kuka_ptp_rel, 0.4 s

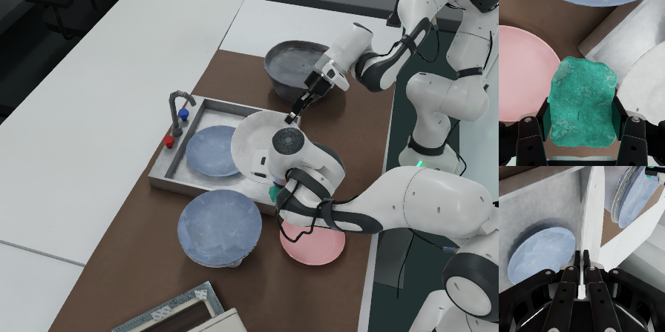R joints 73 -40 -55 -155 -29 171 -127, 465 -159 241, 45 59 -67, 3 74 67, 6. L joints -16 -12 -22 -132 -24 131 -68, 418 69 184, 4 -32 -95, 73 -64 24, 57. Camera 301 799 1192, 19 -60 -77, -96 -29 0

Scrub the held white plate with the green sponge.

R: PTP_REL {A1 0.13, A2 -0.26, A3 -0.11, A4 -0.01, A5 0.05, A6 -0.08, A7 -0.10}
R: GRIP(0.0)
L: PTP_REL {A1 0.83, A2 5.34, A3 -0.30, A4 5.80, A5 -3.94, A6 2.25, A7 -2.34}
L: GRIP(16.7)
